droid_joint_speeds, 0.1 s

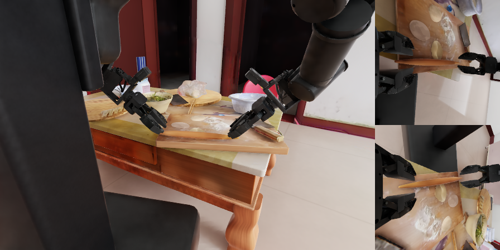R joints 38 -63 -5 -83 -14 -31 60, 205 -381 62, 7 69 -72, 99 -10 1, 35. L joints -13 31 -68 -125 5 51 -19, 187 -125 63, 7 -71 -70, -100 -9 0, 35. Camera -467 -354 363, 90 18 -39, 20 -98 0

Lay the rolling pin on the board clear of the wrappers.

[0.61, -0.18, -0.37, -1.04, 0.34, 0.72, -0.43, 0.48, -0.07, 0.03, 0.09, -0.25, 0.07, 0.25, -0.06, 0.40]
